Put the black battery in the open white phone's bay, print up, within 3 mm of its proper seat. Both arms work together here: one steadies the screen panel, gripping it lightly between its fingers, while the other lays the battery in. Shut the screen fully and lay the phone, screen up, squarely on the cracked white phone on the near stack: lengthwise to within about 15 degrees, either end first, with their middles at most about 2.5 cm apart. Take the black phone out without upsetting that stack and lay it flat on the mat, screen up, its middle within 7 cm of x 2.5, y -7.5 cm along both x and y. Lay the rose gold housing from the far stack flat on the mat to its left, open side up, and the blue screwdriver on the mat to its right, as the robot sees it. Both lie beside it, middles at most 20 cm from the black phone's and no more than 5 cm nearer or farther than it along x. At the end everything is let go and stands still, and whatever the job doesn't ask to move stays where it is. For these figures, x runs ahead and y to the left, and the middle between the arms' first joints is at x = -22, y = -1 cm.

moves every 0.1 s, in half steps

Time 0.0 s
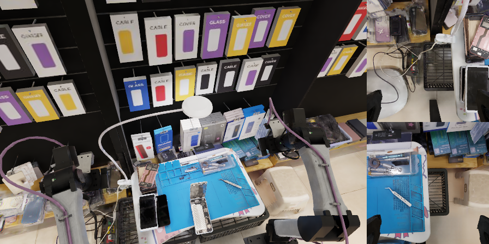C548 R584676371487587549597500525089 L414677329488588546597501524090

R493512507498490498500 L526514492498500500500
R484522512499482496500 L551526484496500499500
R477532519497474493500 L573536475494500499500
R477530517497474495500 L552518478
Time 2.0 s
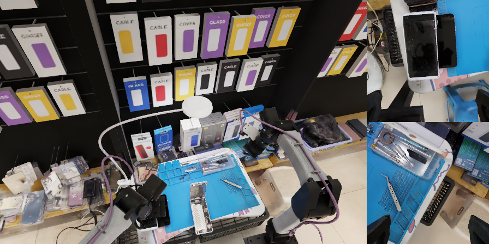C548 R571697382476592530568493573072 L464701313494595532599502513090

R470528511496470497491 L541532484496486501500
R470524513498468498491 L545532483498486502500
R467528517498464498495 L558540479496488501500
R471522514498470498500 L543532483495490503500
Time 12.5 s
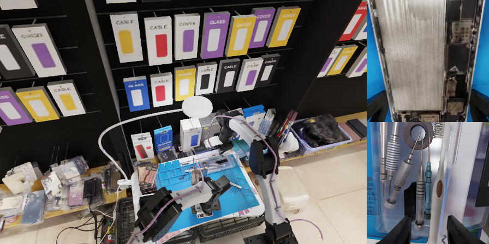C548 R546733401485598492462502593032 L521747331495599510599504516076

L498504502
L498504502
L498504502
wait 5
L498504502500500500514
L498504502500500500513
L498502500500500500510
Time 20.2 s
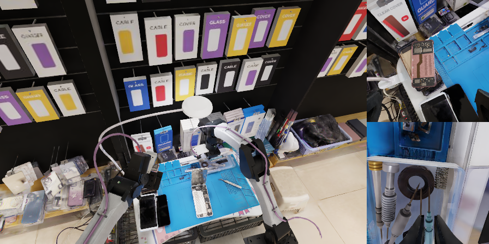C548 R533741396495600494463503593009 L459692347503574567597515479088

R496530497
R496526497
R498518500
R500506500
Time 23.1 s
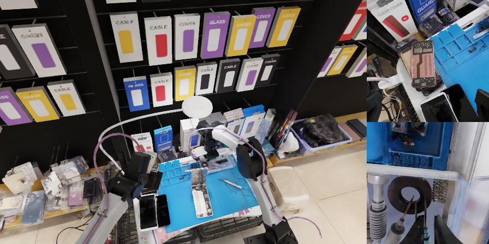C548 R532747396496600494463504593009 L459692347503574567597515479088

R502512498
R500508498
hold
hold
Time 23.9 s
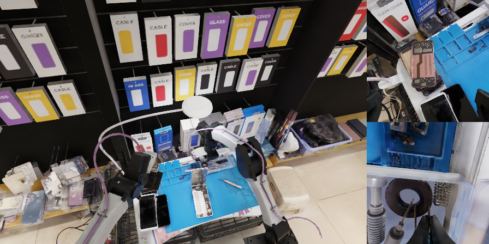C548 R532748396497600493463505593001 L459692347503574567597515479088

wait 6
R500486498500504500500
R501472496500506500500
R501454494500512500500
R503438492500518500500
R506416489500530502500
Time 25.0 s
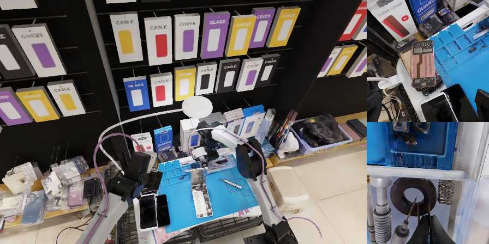C548 R532747395498600491469508595001 L459692347503574567597515479088

R506396489502538502500
R513382482501546506500
R518372477500550510500
R523382469498554512500
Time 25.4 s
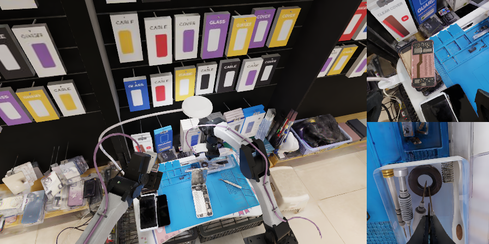C548 R533737392496599491488509599001 L459692347503574567597515479088

R528404462494554511500
R533434459493556509500
R533452461493556509500
R528462464494556509500
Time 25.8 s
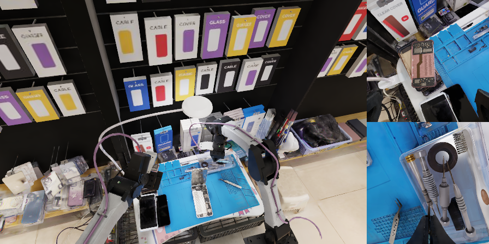C548 R539731385493599486515515598001 L459692347503574567597515479088

R524464475500556512500
R519464481504556513500
R519466483506556513500
R515470482506556513500
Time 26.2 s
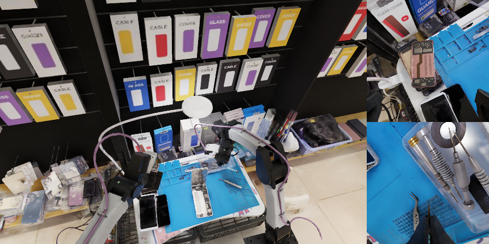C548 R544732379489598484540519590001 L459692347503574567597515479088

R511472482506556513500
R507476479506556511500
R505478479506556511500
R502480474506556513500
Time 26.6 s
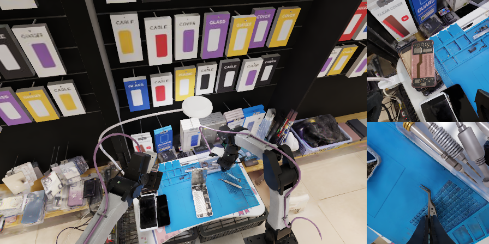C548 R547733373485598485562521576001 L459692347503574567597515479088

R500482474506556513500
R494486473506558513500
R490490472506558513500
R484498471506558511500
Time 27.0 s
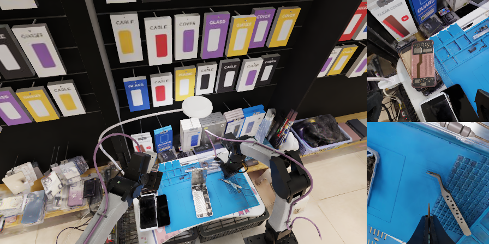C548 R549736365480597487580523555001 L459692347503574567597515479088

R480502471506558511500
R476508472508554511500
R475510478508550513500
R477504492510542514500
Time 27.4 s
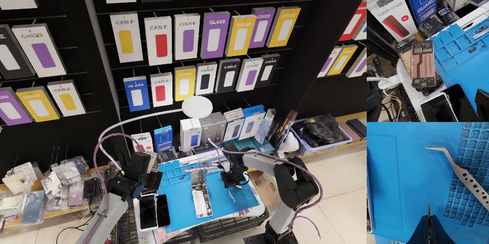C548 R549742356478597490591524533001 L459692347503574567597515479088

R476502508512530512500
R477502519514520512500
R479502519513514510500
R483500518513510510500
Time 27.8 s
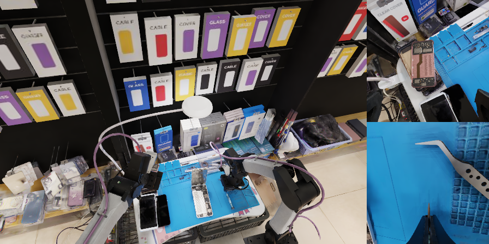C548 R548746355476597493594525523001 L459692347503574567597515479088

R483496518511506510500
R483496516511504508500
R483498516509502507500
R486502514507500507500
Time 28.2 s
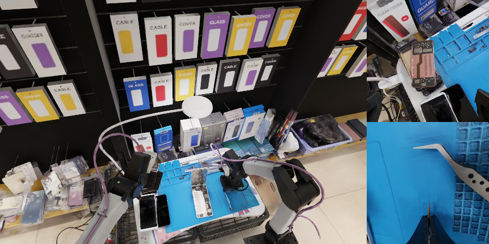C548 R548748355475597496594526521001 L459692347503574567597515479088

R488504514507500507500
R490500515507500505500
R490494515507500505500
R490490513505500505500
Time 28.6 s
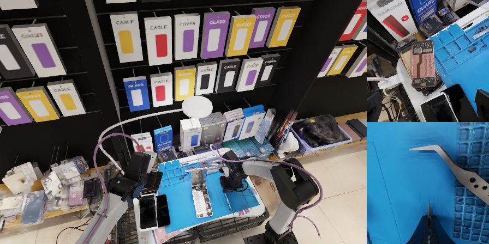C548 R548750355475597496594526521001 L459692347503574567597515479088

R490490513505500505500
R490490513505500505500
R490490513505498505500
R490490513505498505500
R490490511505500505500
R490490511505500505500
R493490509
R495492507
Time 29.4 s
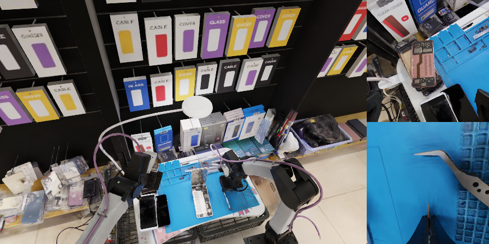C548 R547749356473596497594527521001 L459692347503574567597515479088

R497492506
R497492506
R497492506
R497492506
R500494502
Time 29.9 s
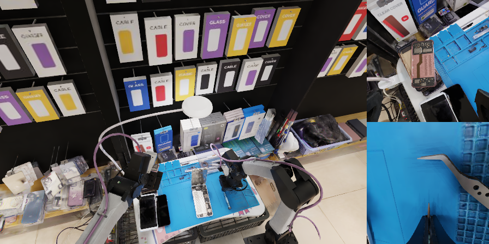C548 R547749356473596497594527521001 L459692347503574567597515479088

hold
hold
hold
hold
hold
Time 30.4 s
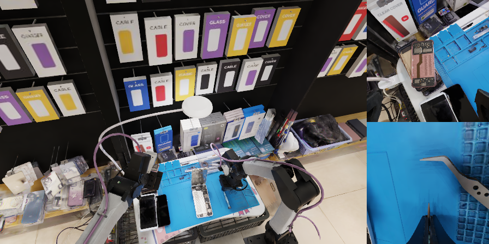C548 R546748357472596498594527522001 L459692347503574567597515479088

R500502498500500500523 L514508525505512505495
R500502500500500500523 L531516549509524507495
R500502500500500500514 L534518552511526508500
L543518561513532510494
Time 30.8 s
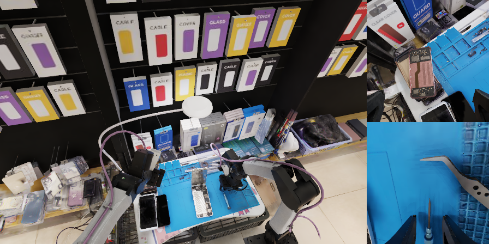C548 R546748357472596498594527522023 L462694353506573568594518472083

L546514566517538511494
L544514558517534509500
R502478498 L547512564519536509494
R502456500 L550508569521540509494
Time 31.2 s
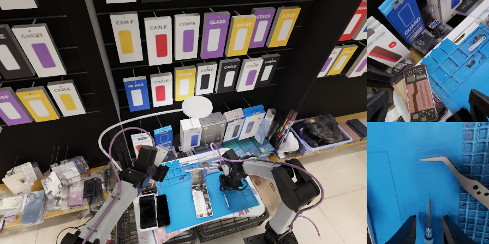C548 R546747357472596498594528522023 L467698363514570570588524459075

R502450502 L543510560517536509500
R504444527509500495500 L545508564519536509494
R511448542514498488500 L548498566521538507494
R517454547516498486500 L546492566523534506500
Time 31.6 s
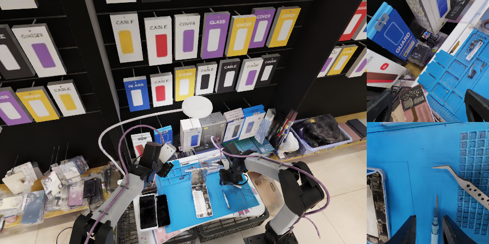C548 R545738361472596504594526523023 L474702372523567571579530447068

R521460560523498483500 L546498566521536507495
R526468569527498482500 L547502564521536507495
R527472575529498480500 L546500566521536507500
R526476589531498481500 L550506565521536507495
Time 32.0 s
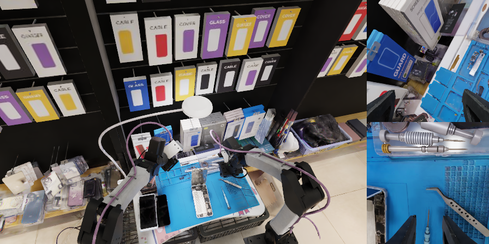C548 R547732370478596515595517527023 L481705382531563571569536437063

R523482599531498483500 L553510563519536507495
R522488605529498482500 L557512562519536507500
R518498604527498484500 L566518557519536507500
R516502602524498488500 L570522554519536507500
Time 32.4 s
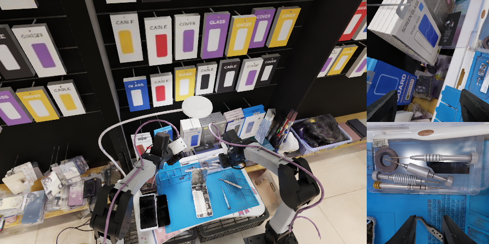C548 R548730384483595528595508529023 L488709392539560570557543430059

R514506601524498490500 L577524551519536507500
R512506577518498491500 L559514534515528504500
R508508576515498492500 L560516530514524504500
R506512578515500496500 L562520530514524504500
